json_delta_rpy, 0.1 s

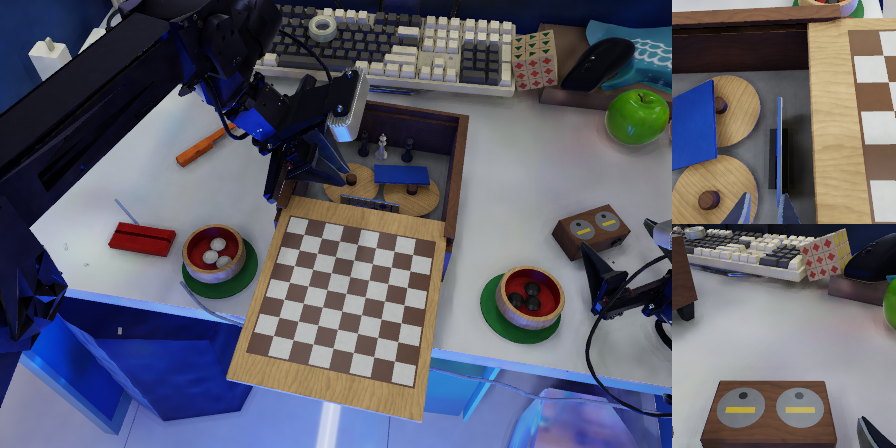R 486 -311 53, 87 47 -17, 47 -88 1, 87. L 486 24 121, -1 -71 -71, -100 8 -6, 13. Camera 75 -28 605, 57 8 -82, 13 -99 0

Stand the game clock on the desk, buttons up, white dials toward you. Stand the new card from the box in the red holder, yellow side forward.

{"right": {"position": {"x": 7.5, "y": 3.3, "z": -10.2}, "grip": 1.00}, "left": {"position": {"x": -1.1, "y": -1.2, "z": -4.1}, "rotation": {"roll": 2.1, "pitch": -0.2, "yaw": 0.4}, "grip": 0.16}}
